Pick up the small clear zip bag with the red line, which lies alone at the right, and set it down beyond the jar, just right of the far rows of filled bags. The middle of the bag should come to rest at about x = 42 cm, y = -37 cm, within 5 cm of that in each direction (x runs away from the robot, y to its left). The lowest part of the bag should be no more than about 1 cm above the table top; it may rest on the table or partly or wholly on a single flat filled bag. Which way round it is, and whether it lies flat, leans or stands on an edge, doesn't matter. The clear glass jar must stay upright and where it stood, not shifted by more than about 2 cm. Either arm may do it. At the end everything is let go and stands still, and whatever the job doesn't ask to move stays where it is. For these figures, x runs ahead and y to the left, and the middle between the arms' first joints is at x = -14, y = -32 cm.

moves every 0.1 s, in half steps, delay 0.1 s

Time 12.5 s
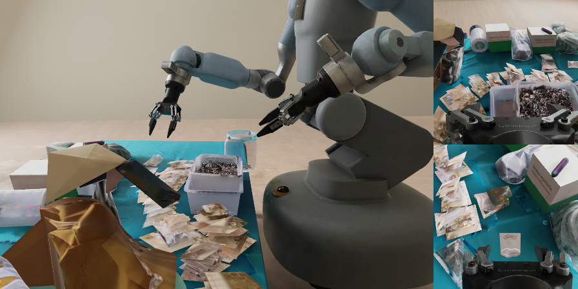C514 R450568542475582449410500545072e554529603 L520542448421559516517496598104e661502473

done
